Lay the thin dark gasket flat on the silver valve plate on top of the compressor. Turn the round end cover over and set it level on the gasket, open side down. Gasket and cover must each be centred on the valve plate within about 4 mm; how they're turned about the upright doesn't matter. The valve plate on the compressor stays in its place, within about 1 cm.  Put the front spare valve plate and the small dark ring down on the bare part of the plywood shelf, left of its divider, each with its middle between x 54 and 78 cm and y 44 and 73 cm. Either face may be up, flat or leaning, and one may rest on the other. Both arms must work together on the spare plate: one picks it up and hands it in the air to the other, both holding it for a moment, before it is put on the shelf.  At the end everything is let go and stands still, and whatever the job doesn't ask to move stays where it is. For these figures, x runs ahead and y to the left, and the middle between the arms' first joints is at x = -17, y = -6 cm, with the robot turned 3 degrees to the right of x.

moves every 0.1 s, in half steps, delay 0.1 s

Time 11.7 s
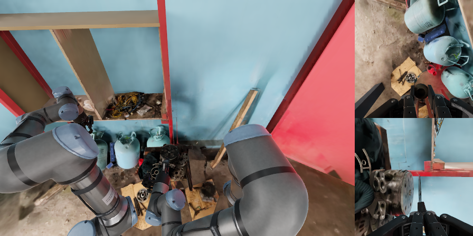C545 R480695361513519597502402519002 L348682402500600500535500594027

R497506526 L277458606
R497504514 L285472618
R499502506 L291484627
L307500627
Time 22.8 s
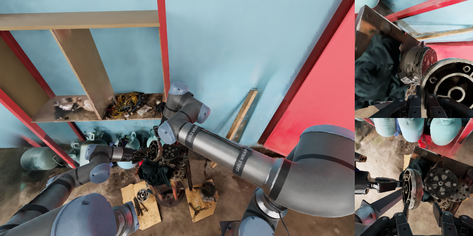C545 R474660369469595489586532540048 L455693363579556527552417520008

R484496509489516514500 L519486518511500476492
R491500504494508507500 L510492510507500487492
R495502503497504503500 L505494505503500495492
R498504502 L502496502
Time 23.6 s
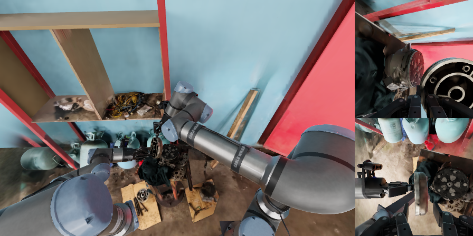C545 R472659370460591487586542530048 L458691365586542529540409514008

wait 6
R498506500
R496510499
R492522498
R488534498
R484542497
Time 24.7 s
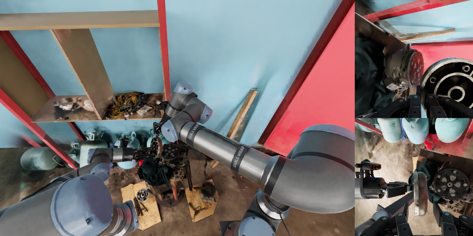C545 R471660370460591487586542530048 L458691366586543529540410514008

R482546496
R484540497
R487532495
R491522496
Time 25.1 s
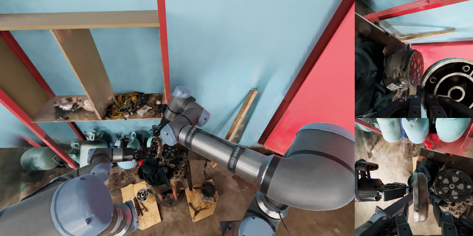C545 R470665370460591487586542530048 L458691366586543529540410514008

R495514497
R496508499500500500460
R498504500500500500460
R498502500500500500460
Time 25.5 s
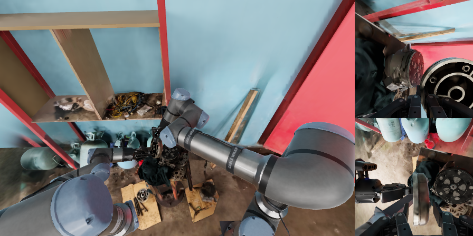C545 R469667369460591487586542530048 L458691366586543529540410514008

hold
R500500500500500500460
R500500500500500500469
R500500500500500500469
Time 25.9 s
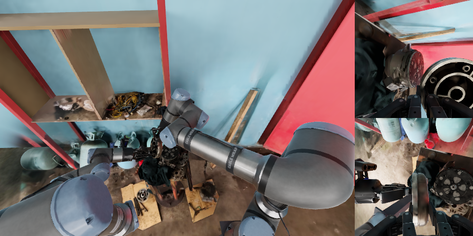C545 R469668369460591487586542530031 L458691366586543529540410514008

R500500500500500500469 L500500500500500498514
L500500500500500498510
L500500500500500498510
L500500500500500500510
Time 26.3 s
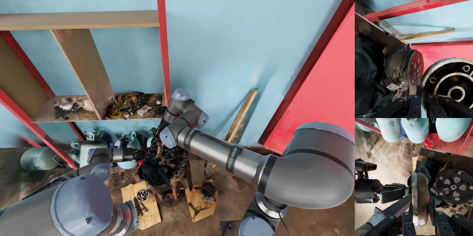C545 R469668369460591487586542530031 L458691366586542529540409514009

L493496496500500500508
L485494495
R506498499501496494490 L469486491
R513500499504490489490 L455478490
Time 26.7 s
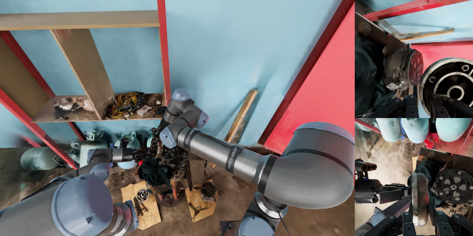C545 R469668369460591487586542530031 L458690365586542529539409514017

R528500496514478474490 L451474502498506502500
R539500492520466461490 L450472512496508501500
R545502491532456445490 L466476536492514500495
R549500490543446433490 L480482555490520500495
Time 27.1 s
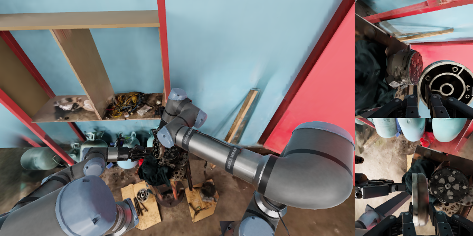C545 R471669369470595488587532538031 L452688365586542528540409514017

R540500494554442428490 L497488573486524499492
R531498498561440425490 L508494586486526499490
R520498502567438424490 L515496593484528499491
R511496504571438425490 L520498596484528499493
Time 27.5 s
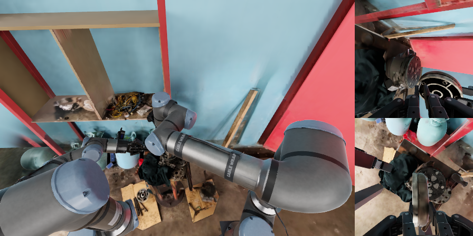C545 R476670368500600504580497560031 L451686373589542518540410515012

R507502504577438428490 L522500599484528499492
R506510501580440431490 L522500599484528499494
R506522499587440437490 L527504594486526499494
R505534495590442443490 L531508586486526499495
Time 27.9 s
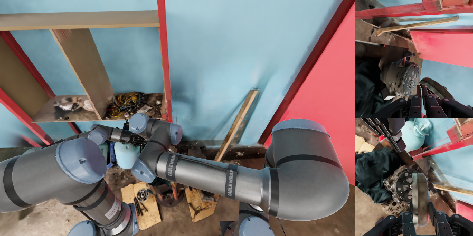C545 R478671368525589537555455570031 L453685385590542505541410516005

R506546493594442451490 L540516570490520500495
R506556489595442457490 L548524555492516500500
R504564489592444462490 L557532539494510501500
R504568489589448468490 L564538524496506501500
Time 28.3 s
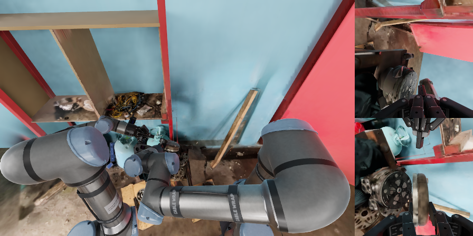C545 R479677367529561573526421556031 L458687394591542495542411517001

R502568490577458473490 L570542517
R500566492566466479490 L573544511
R499554494548474486490 L570544507
R499546496535482491490 L567542504
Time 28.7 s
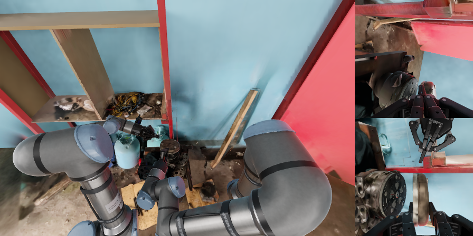C545 R480686366519530593507405529031 L466692396590542492543411517000

R498530498522488494490 L553534503
R498518500513492497490 L543526501
R498510500507496497490 L529518500
R500504500 L518510500
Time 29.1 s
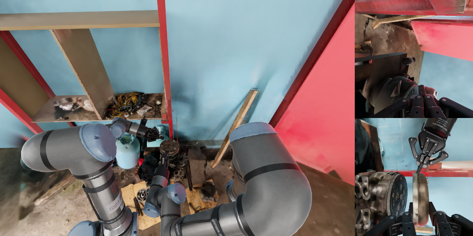C545 R480690366514519597503402519031 L472696397590542492543411517000

L510506500
L506504499
L502502500
hold
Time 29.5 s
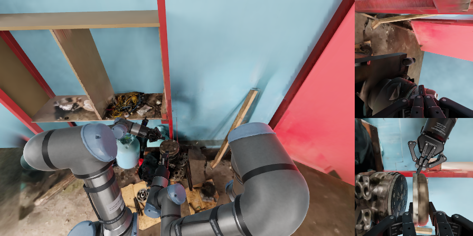C545 R480690366514518597502402518031 L474697397590542492543411517000

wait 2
R498504500 L508504500
R498508500498500502490 L515506499
R497516497 L529514496
R497520497496500501490 L544520493
R498522498 L553524491
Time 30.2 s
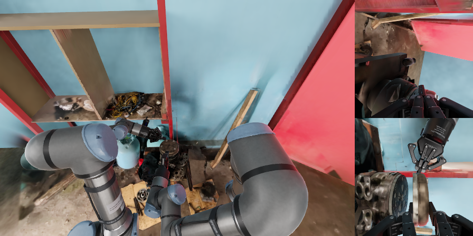C545 R479691366514518597502402518031 L476698397590542492543411517000

R498522498 L555526489
R498516498 L546522487
R498510498 L536516485
R500502502498500502514 L523510489
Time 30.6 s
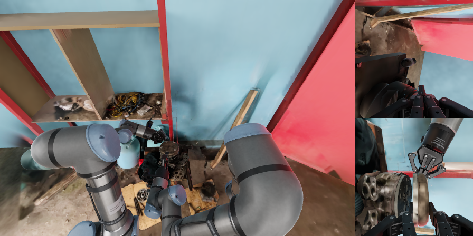C545 R479694366513519597502402519031 L482701396590542492543411517000

R501496504498500502508 L514506493
R502496509481500502514 L507502495
R503496515466500505514
R504502519443500508520
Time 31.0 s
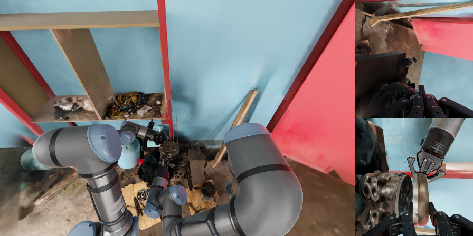C545 R479694366513522597503402522037 L484702394590542492543411517000

R504506521424500512509
R502512521415500515514
R498516518413498514511
R491514506430496514508
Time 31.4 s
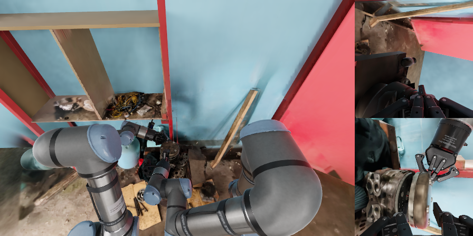C545 R481695368514548586506412548049 L484702394590542492543411517000

R491510496448496512505
R490508488468496507500
R492508482482498506500
R491504476491500504500
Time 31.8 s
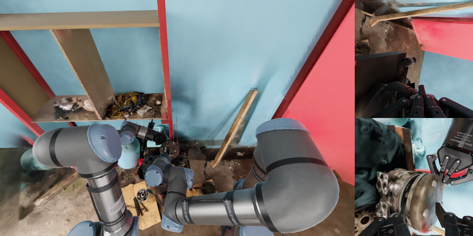C545 R480697368511568572509427568056 L484702394590542492543411518000

R492502472
R496500460498500502493 L493496505
R500500453498500502493 L486492509
R510506422500500500476 L465476513500500500514
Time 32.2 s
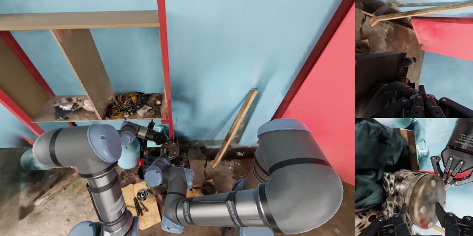C545 R479698365510570570510429570056 L484702394590542492543411518000

R518510395500498500476 L443462517
R533532372504496501469 L417442515502500500509
R545552356506494499472 L397426511502500500509
R556576354510490500475 L386418506502500500507
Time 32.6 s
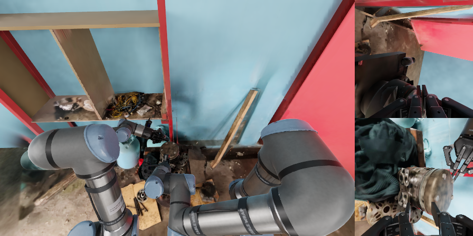C545 R481699354510570571509429570036 L478698396590542492543411518010

R563592358515488499484 L383414504
R558586381515490499487 L400424501
R551576405513490499492 L416436501500500500507
R536552438508494500495 L443456500500500500505
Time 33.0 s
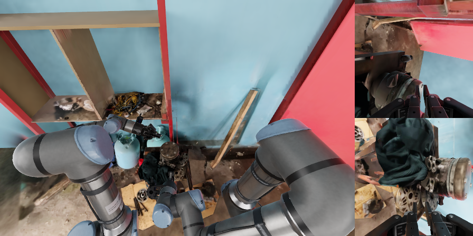C545 R488709337507566574506425566017 L465688396590542492543411517012

R522532464504496501500 L465472501
R512516480 L479486502
R506508489 L489492502
R503504495 L494496501
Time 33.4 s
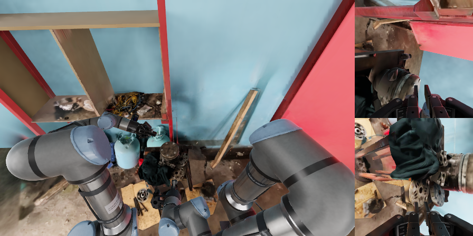C545 R491714331505564576504423564013 L460684396590542492543411518016

L498498502
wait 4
R500506502510500500500
R500512502519500498500
R499526504542498497500
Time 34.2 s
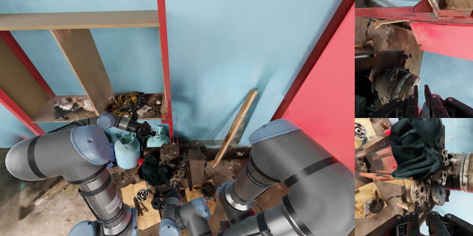C545 R491715330505564577505423564013 L459684397590542492543411517016

R501540504560496496500
R501554506583496495500
R500566508597494494500
R499564516597492494500
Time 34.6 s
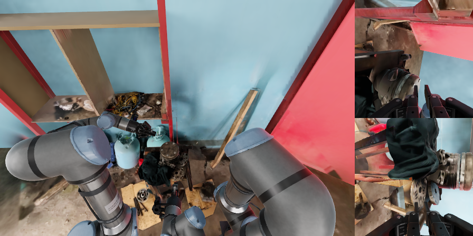C545 R492719331507545589503411545013 L459684397590542492543411517016

R497562524589492494500
R496550536566492496500
R496538546547494498500
R498526549527494498500
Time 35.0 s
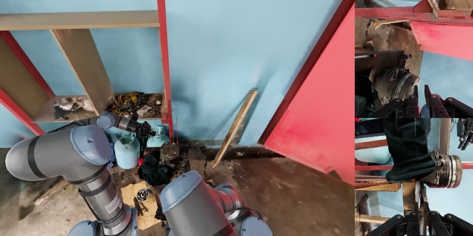C545 R492726334505509599501400509013 L459684397590542492543411517016

R500516547515496499500
R500510539508498500500
R500506529
R500504520502500498486
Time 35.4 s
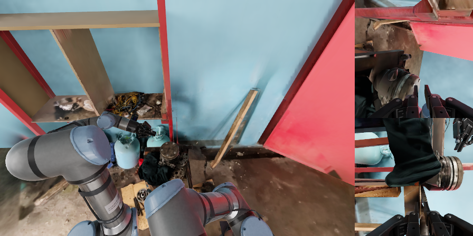C545 R492729339504501600500400501013 L459684397590542492543411517016

R499502512500500498486
R501502506500500498486
hold
R500502502500500500493
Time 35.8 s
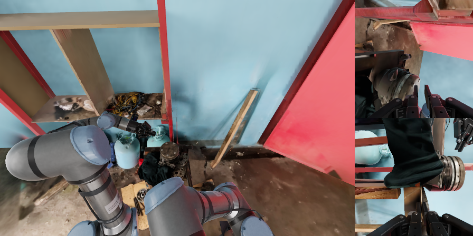C545 R492729341504500600500400500005 L459684396590542492543411517016

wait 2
R499500496
R500498490
R500492469498500500496
R502484451496500501496
R504460433489500504496 L495496495498498500500
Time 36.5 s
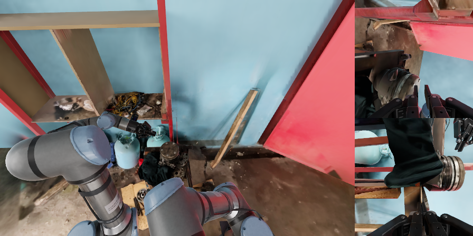C545 R492729340504500600500400500004 L459684396590542492543411517016

R506438424484498507496 L492490490498496500500
R505402427476498515496 L481480475494490501500
R505370436471498522496 L473466464491486502500
R496340462465498529496 L462454447489480502500
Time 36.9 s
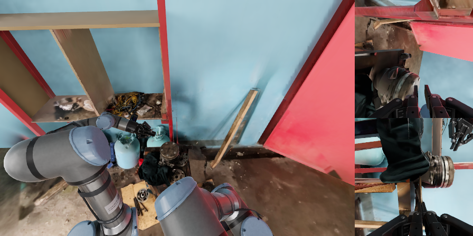C545 R492722332503506600503400506004 L458683395591542493542411519016

R488320487462498535496 L455444435485474503500
R469316520460496536496 L448440426485472503500
R453314547457496538496 L445436421483470503500
R433322576460496536496 L446434419483468503500
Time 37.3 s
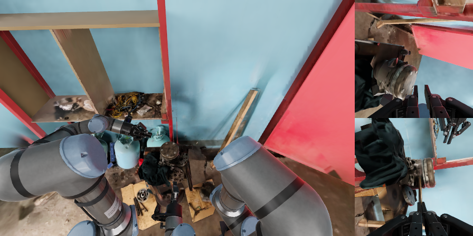C545 R490702329500522598516404522004 L453677388590543500541413528016

R416328595460496536496 L446434419483468503500
R406346617465498531496 L457442421483470503500
R400360634471498529496 L469450424485474503500
R404388643479498520496 L488462432489480502500
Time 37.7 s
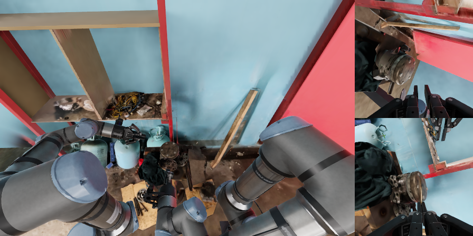C545 R480683339495539592529412539004 L447669379590544508538416539016

R410410646486498516496 L502474441491486502500
R428438626494498509496 L510484453496492501500
R443458604 L516492464
R463476570 L513496478
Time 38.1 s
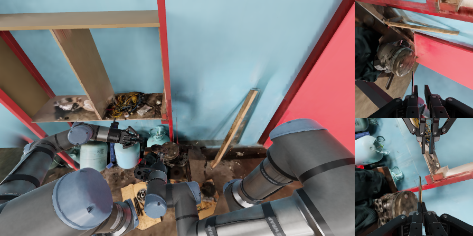C545 R469671355492545589534418545004 L446666371589545513535418544016

R477486542 L509498488
R487494522 L506498493
R494496511 L503498497
R497498505
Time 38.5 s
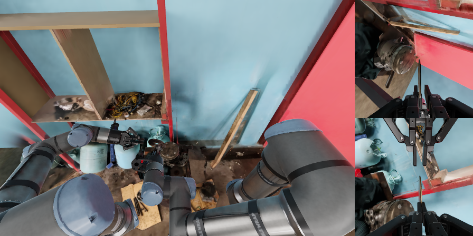C545 R466669362491545589535418545004 L448665369588545513535418545016

hold
hold
hold
hold
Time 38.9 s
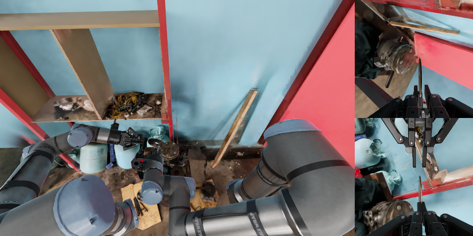C545 R466669362491545589535418545004 L448665369588545513535418545016

hold
L506504501
L512506502
L525514505
L535520507
L543524507
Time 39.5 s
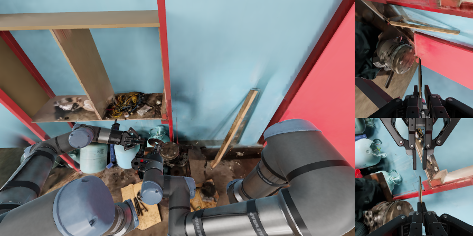C545 R466669362491545589535418545004 L449666369588545513535418545016

L547526508
L541522507
L534518505
L522512505
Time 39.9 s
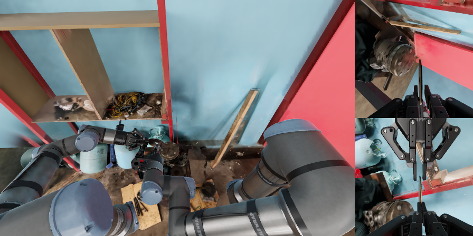C545 R466669362491545589535418545004 L454668370588545513535418545016

L512508502
L506504501500500500484
L502502500500500500484
L502502500500500500484
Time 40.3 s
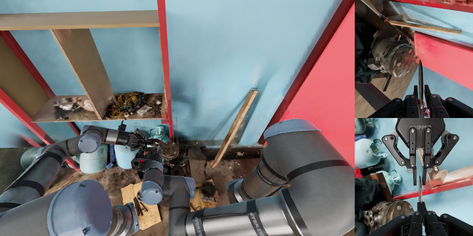C545 R466669362491545589535418545004 L456669370588545513535418545016

hold
L500502500500500500491
hold
hold
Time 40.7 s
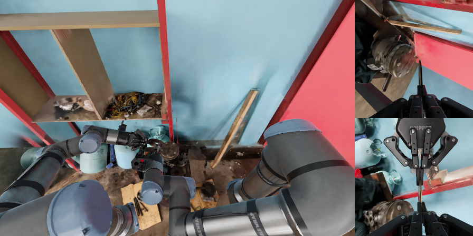C545 R466669362491545589535418545003 L457669370588545513535418545004

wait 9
R498500500500500500521
R498500498500500500521
R498500498500500500521
R498500498500500500521
